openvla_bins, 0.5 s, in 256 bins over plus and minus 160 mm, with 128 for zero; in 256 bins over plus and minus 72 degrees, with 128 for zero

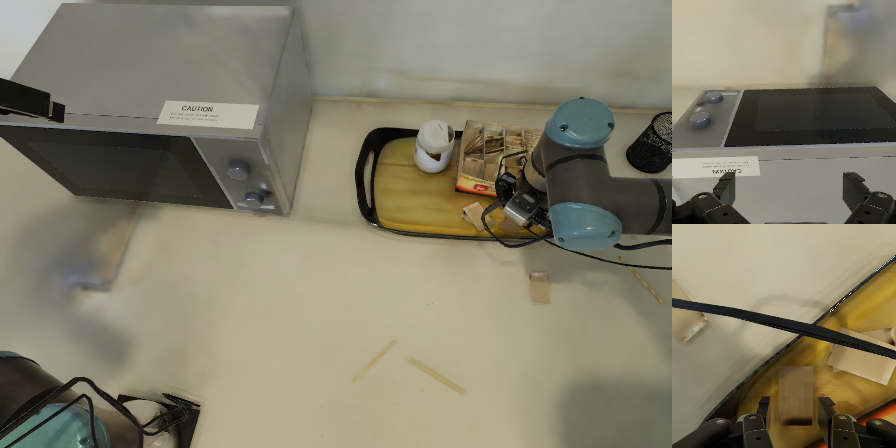R 375 -17 809, 16 38 91, -70 -61 38, 43. L -381 -140 497, 14 -3 99, -98 -12 14, 88. Camera 778, -8 -46 -89

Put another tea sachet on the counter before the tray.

127 134 142 128 126 126 125 128 128 128 128 128 128 255
